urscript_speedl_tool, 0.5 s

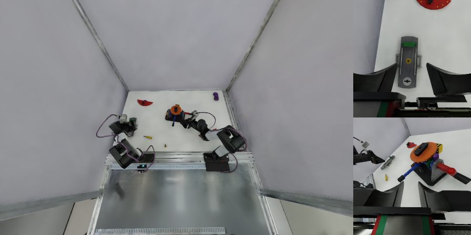R 37 848 433, -76 13 64, 62 44 64, 42. L -445 894 418, -4 56 83, 100 -4 7, 85. Camera 970, -2 87 49, 100 2 0

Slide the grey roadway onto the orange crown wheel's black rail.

speedl(in_tool([0.000, 0.000, 0.000, 0.00, 0.00, 0.00]), a=5) # right
rq_move(134) # right
speedl(in_tool([-0.020, -0.022, 0.034, 0.02, 0.04, 0.01]), a=5) # left
rq_move(2) # left
